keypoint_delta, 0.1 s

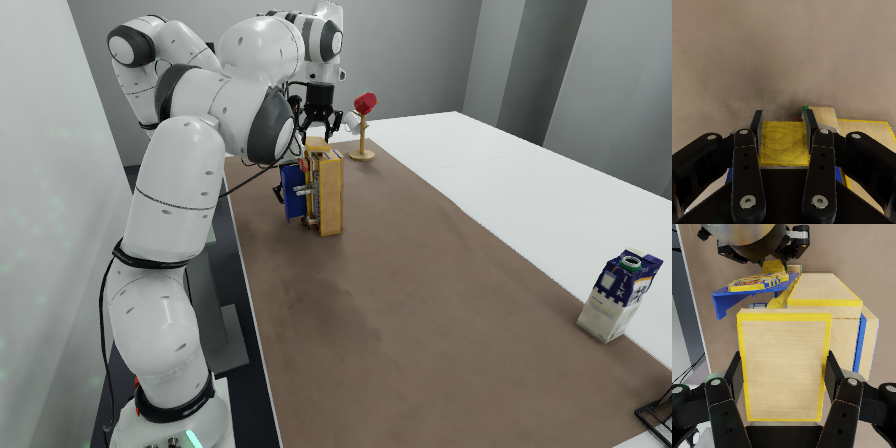R -62 352 1014, -13 99 -4, 95 14 29, 64. L -135 608 1062, 11 94 -32, 93 2 37, 39. Camera 647, 0 53 85, 100 0 0

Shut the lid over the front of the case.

R499502499539505512463494489 L500498502464500485536502514
